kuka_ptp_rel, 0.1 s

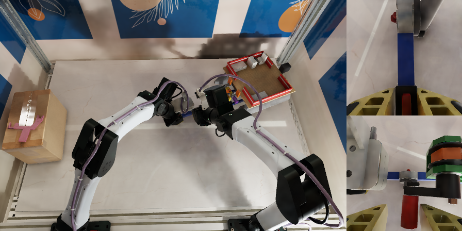R joints 24 95 67 -23 1 2, 399 -128 129, 57 25 -78, 37 -93 -2, 31. L joints -34 133 106 -36 17 31, 424 -44 42, 18 -47 -86, -93 -36 0, 18. Camera -37 -10 905, 48 -1 -88, -2 -100 0

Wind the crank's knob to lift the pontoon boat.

R: PTP_REL {A1 0.05, A2 -1.57, A3 0.06, A4 -2.04, A5 -0.06, A6 -0.03}
R: GRIP(30.9)
L: GRIP(6.4)
